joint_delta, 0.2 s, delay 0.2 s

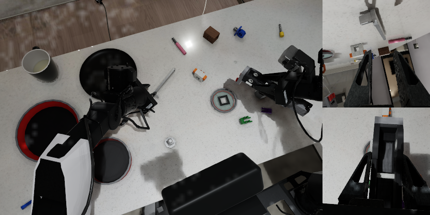R joints -14 69 -37 0 36 -20, 310 -302 170, 63 40 -67, 43 -90 -13, 34. L joints -36 129 -106 14 -7 -135, 453 -33 70, 34 -60 -73, 94 27 21, 25. Camera 186 51 718, 29 -13 -95, -41 -91 0

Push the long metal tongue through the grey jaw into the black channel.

R500500500500500500466 L502507514479498333501
